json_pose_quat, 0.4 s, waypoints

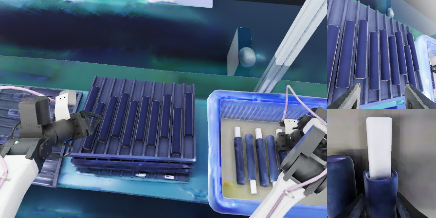R 397 -486 63, 9 1 -100, 4 -100 -1, 31. L 319 181 332, 64 -45 -63, 1 -81 59, 46. Camera 8 -46 1051, 46 3 -89, 10 -100 2
{"right": {"position": [0.397, -0.486, 0.063], "rotation": [0.005, -0.999, -0.021, -0.045], "gripper": 0.031}, "left": {"position": [0.319, 0.181, 0.332], "rotation": [0.290, 0.895, 0.108, 0.321], "gripper": 0.046}}

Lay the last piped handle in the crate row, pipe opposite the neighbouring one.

{"right": {"position": [0.394, -0.485, 0.058], "rotation": [0.004, -0.999, -0.016, -0.046], "gripper": 0.046}}
